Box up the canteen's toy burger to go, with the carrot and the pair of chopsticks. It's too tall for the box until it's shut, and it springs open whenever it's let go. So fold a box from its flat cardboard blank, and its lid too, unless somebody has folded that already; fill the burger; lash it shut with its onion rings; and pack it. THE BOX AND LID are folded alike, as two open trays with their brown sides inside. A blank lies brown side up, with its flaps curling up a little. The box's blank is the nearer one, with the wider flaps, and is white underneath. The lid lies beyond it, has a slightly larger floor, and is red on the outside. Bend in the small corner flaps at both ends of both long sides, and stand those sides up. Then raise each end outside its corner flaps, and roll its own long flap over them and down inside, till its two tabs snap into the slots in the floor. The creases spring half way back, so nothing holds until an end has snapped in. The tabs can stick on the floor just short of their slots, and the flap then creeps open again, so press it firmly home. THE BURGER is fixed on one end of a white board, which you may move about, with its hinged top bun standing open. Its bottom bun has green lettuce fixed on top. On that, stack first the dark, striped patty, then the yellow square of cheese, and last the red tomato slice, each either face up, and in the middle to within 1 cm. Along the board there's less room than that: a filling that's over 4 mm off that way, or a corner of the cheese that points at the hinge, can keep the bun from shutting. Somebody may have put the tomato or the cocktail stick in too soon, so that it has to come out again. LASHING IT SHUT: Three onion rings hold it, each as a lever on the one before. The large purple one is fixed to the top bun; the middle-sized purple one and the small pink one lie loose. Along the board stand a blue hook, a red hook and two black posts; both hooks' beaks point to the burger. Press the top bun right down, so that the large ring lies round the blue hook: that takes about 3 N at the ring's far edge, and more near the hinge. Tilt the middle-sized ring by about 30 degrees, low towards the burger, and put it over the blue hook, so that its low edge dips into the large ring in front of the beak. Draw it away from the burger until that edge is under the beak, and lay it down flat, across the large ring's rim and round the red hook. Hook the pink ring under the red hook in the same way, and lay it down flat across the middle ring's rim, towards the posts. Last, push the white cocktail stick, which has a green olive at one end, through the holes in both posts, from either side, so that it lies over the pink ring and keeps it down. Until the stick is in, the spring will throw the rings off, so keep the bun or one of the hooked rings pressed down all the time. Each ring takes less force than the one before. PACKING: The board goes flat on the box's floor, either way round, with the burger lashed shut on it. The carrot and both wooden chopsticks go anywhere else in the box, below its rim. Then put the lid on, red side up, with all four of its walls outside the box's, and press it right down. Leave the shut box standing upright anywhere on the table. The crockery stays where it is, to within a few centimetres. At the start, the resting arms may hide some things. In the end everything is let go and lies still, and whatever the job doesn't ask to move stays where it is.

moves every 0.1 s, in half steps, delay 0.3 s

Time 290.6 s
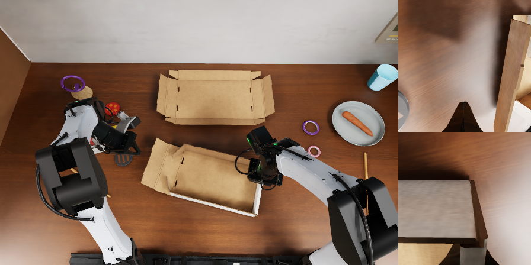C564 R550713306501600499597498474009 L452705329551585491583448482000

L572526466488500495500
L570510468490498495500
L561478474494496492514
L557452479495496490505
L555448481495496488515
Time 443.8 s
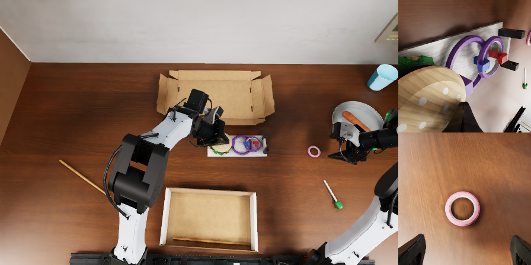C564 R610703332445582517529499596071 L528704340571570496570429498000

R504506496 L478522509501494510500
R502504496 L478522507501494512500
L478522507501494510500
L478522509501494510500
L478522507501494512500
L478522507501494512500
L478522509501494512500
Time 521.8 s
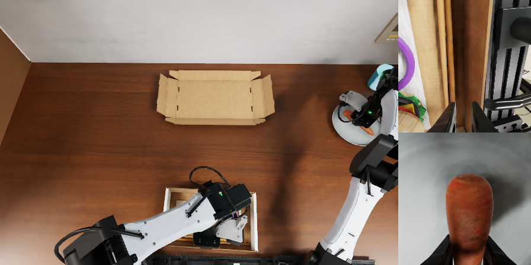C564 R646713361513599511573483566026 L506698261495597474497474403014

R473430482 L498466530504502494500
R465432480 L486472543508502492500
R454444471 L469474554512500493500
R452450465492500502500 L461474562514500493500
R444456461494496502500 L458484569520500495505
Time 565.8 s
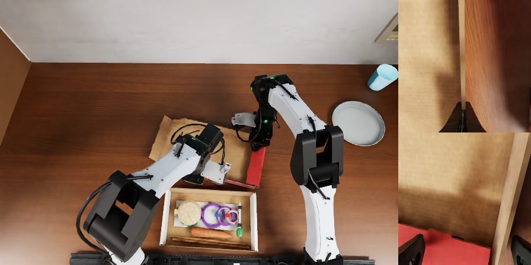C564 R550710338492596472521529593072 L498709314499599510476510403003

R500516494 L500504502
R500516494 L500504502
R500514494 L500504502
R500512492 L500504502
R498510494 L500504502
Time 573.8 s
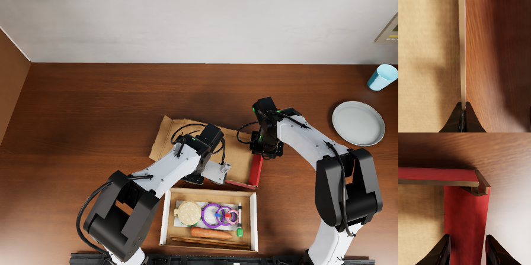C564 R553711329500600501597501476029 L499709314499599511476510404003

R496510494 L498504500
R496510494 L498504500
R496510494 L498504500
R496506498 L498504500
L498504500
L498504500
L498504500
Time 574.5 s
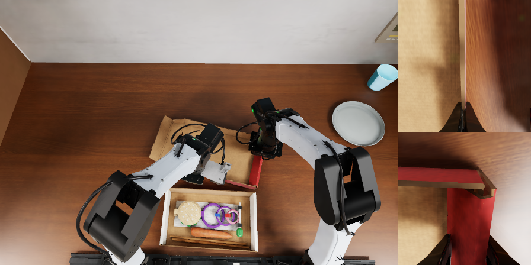C564 R552713329500600500597500476029 L499709314499599511476510404003

L498504500
L498504500
R498498502500500500494 L498504500
R498498502500500500494 L498504500
R502498500500500500488 L498504500
R502496500500500500488 L498504500
R500496502502498502489 L498504500
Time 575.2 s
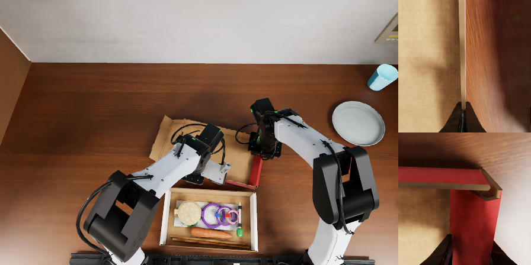C564 R552713329500600499597500476025 L499709314499599511476510404003

R496496504502498504492 L498504500
R494496504502498504493 L498504500
R494496502502496504494 L498504502
R492496502502496504495 L498504500
R492496502502496504495 L498504500
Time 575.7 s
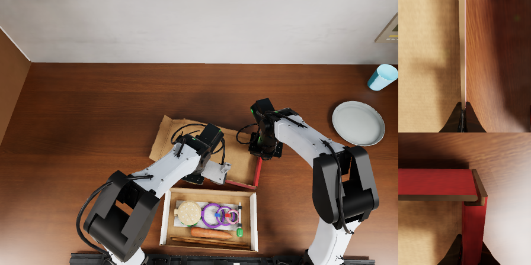C564 R553713328502600498596498473009 L499709314499599511476510404003

R494496502502496504495 L498504502
R494496502502496504504 L498504502
R494496500 L498504500
R494498502 L498504500
R496498500 L498504502
R496498500 L498504500
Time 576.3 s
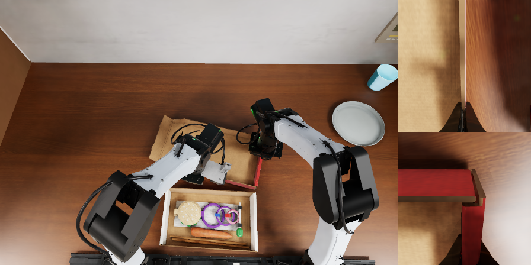C564 R553713328502600498596498473009 L499709314499599511476510404003

R496498500 L498504502
R496496500 L498504500
R496496500 L498504500
R496498500 L498504502
R496498500 L498504502
R496498500 L498504502
R496498500 L498504502
R496498500 L498504502
R498498502 L498504502500494500514
R502498502502498500500 L498504502500494500513
R504498500 L498468506502494500508
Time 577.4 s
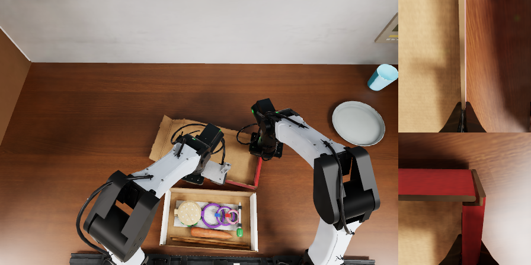C564 R553713328501600499597499474009 L499709314499599511476510403003

R510498499500510496500 L501420518510494497500
R510496499500514494500 L506412528514496495500
R510496499500516494500 L504416542522492491500
R512496501500518494500 L490426539520488491500
R512496501500518494500 L458442534514478491494
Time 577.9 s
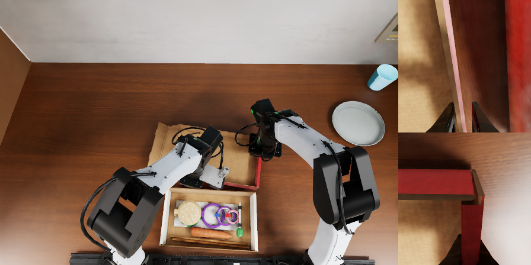C564 R552714329499600499598501483009 L496710309495600501476500403015

R512496501500518496500 L434448538514468491494
R510496503502516496500 L428454534512466493500
R508496504502514496500 L421464523508468496500
R506496504502512498500 L423470516506468496500
R504496504502508500500 L425470516508470496500
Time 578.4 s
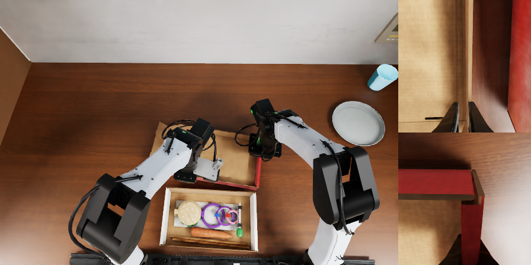C564 R552714328500600499598500481009 L491705312498600502486502401010

R504496504 L449468515510480495500
R504496504 L457468514510482497495
R504496504 L459470514510484497495
R502496504 L455472515510484499495
R500496502 L459470514510486499500
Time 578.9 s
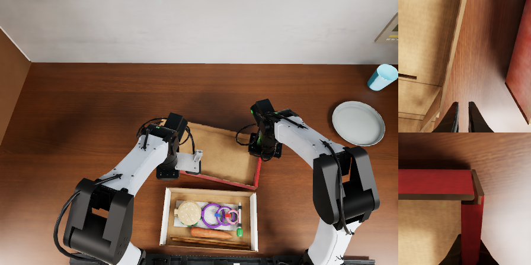C564 R552714328501600499597499476009 L478704312500600498504498400004

R500496502 L465470514510488499500
L469470516510490499500
L469470516512492499504
L469470516512492499500
L469470514512492501500
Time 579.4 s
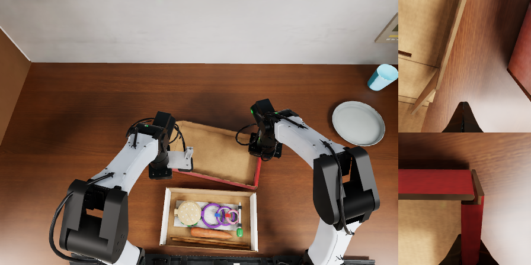C564 R552713329501600500597499476009 L472704313500600497512497401000

L475470513512494501500
L481470513512496501500
L483470513512498501500
L485470513512498501500
L485470513512498501500
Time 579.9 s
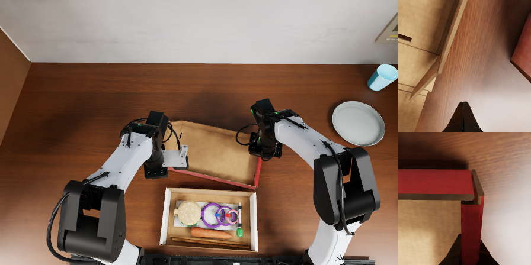C564 R552713329501600500597499476009 L469705313501600496517496402000

L485470513512498501500
L489474513510500501500
L493484510506500502500
L494492508
L495494510
L496494508
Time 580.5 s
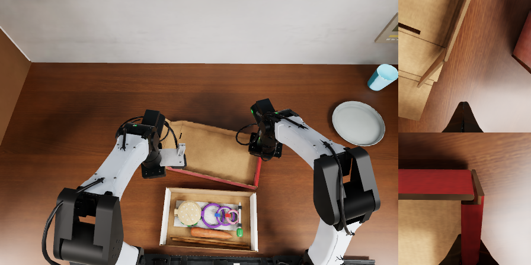C564 R552713329501600500597499476009 L468702313502600499518499402000

L498494508
L500494508
L500494508
L500496504
hold
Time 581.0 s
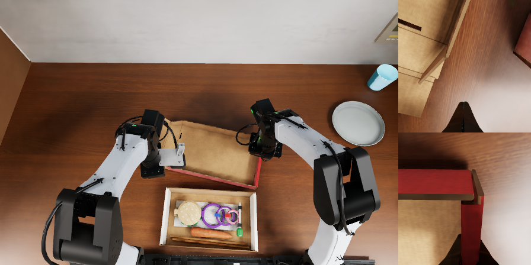C564 R552713329501600500597499476009 L467701314501600500518500402000

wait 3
L500520502500492500500
L500540506500484502500
L500560504498478502500
L500580492490472503500
L508572500484464501500
L517552515484458501500
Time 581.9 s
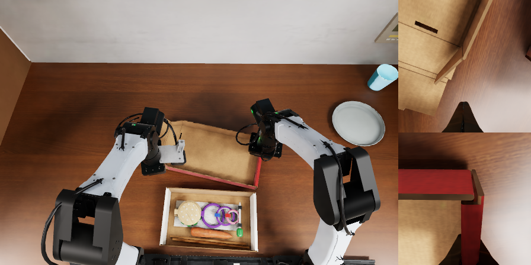C564 R552713329501600500597499476009 L468701318501600506520505402000

L528532528490452501500
L538518536496450500500
L531496548496448500500
L518478565494448500500
L513482581496452500500
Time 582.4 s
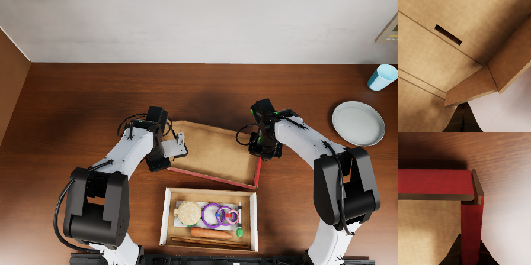C564 R552713329501600500597499476009 L469709323500600503541503409000

L515496585496460500500
L512514561492468500500
L513522559492470500500
L516522567494472500500
L518524575494472500500
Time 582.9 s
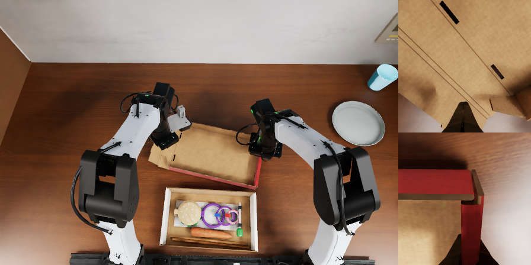C564 R552713329501600500597499476009 L473701340499600504564504424000

L520526575494472500500
L520528575492472500500
L522528575494472500500
L522536567496474498500
L521544557496474498500
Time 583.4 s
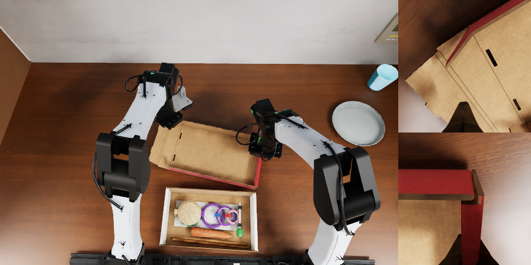C564 R552713329501600500597499476009 L475700355498600503574503433000

L518572535494466498500
L517600523494460498500
L513590483490454499500
L509572447486450499500
L512544425486448499500
